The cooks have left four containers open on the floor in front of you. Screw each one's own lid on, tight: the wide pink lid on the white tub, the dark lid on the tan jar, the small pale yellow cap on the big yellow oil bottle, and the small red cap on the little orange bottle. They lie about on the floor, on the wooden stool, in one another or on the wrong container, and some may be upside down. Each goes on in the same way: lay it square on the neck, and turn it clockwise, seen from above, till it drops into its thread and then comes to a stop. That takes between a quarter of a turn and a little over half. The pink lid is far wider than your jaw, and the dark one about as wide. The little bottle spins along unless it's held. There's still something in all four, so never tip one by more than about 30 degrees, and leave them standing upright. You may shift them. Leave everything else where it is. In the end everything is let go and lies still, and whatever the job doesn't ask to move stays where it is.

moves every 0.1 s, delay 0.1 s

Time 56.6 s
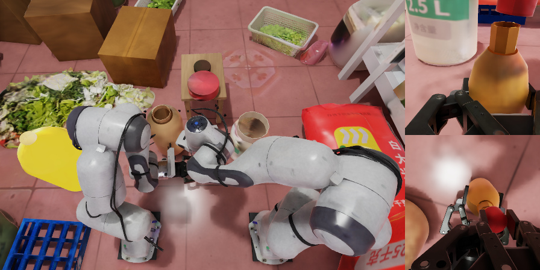C562 R494733336501600499532499405029e573607272 L498758338597522512513500401064e436624321

R497504507
R497504507
R497504507
R498505506
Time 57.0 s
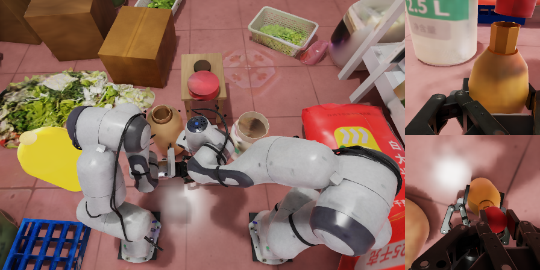C562 R494733336500600500533500406029e573607273 L498758338597521512512500401064e436624321

R498505504
R498504503
R498503501
R498501501
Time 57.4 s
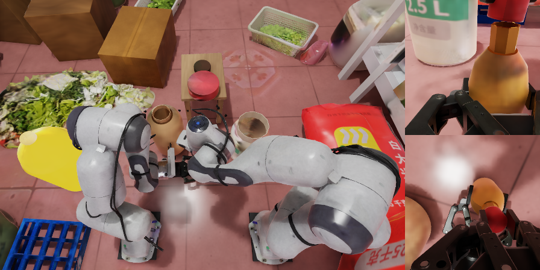C562 R494734337499600500534501406029e573607273 L498758338597521512512500401064e436624321

R498500500
R498499501
R498499501
R498499501
R498499501
R498499501
hold
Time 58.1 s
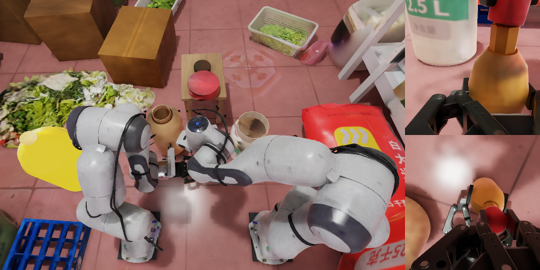C562 R494734337499600500535501406029e572607273 L498758338597521512512499401064e436624321

hold
hold
hold
R502501499
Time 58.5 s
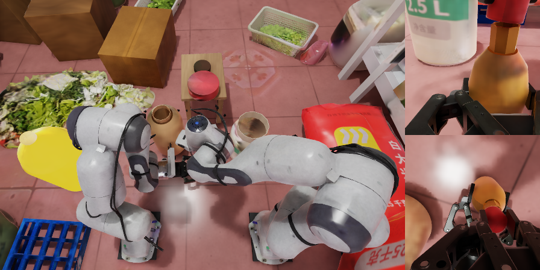C562 R493734338499600501535501406029e572607274 L498758338597521512512499401064e436624321

R502501499
R502501499
R502501499497500497490
R503500499494500495490
R502499499492500494490
R500497500491500494490
R499498500493500496490
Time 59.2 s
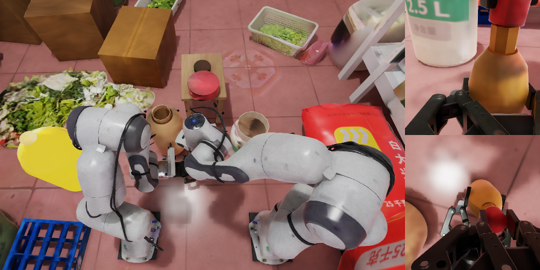C562 R494734337505600496534495406029e570607275 L498757338597521512512500401064e436624321

R499499499494500499490
R499501497496500500490
R501502495496500501490
R501506494496500501490
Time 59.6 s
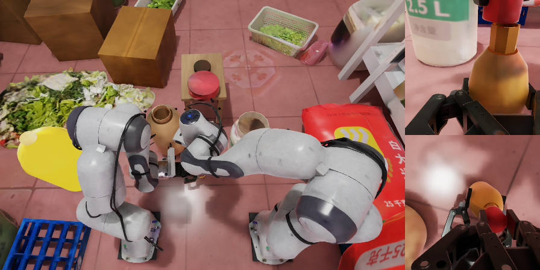C562 R494734339507600494534492406029e568607277 L498758338597521512512500401064e436624321

R501509494496499501490
R501509494497499501490
R501511495497500501490
R501513496497500501490
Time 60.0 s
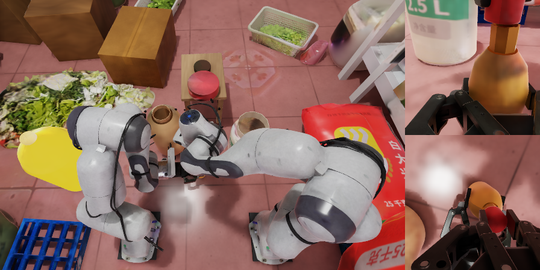C562 R494735338507600493535491407029e567607278 L498758338597522512512499401064e436624321

R501514497
R501514498
R500512498
R500507498499500503490 L499502499
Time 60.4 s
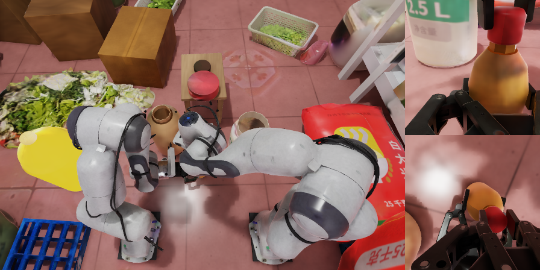C562 R494739337509599492534489407029e565607279 L498757338597521512512500401064e436624321

R500502498499500503490 L499502499
R500499498499500503490 L499502499
R500498498499500504490 L499502499
R500498498499500504490 L499502499
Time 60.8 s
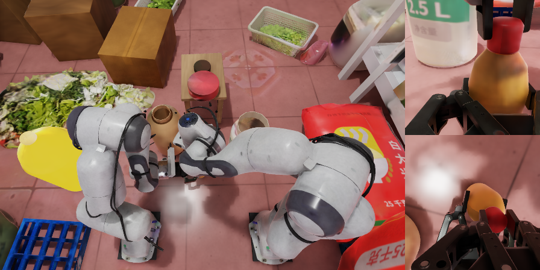C562 R494740338509599492534489407029e564608280 L498757338597521512513500401064e436624321

R500498498499500503490 L499502499
R500498498499501503490 L500502499
R500498498
R500497498
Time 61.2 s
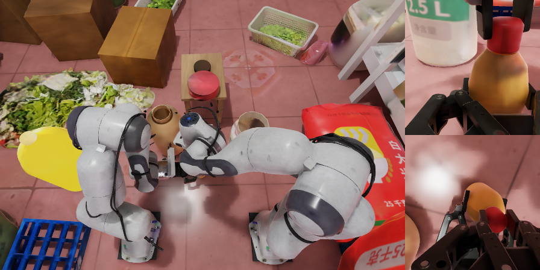C562 R494740337507599491534489407029e564608280 L498758338597521512513500401064e436624321

R501497499
R501496499
R501496499
R501497499
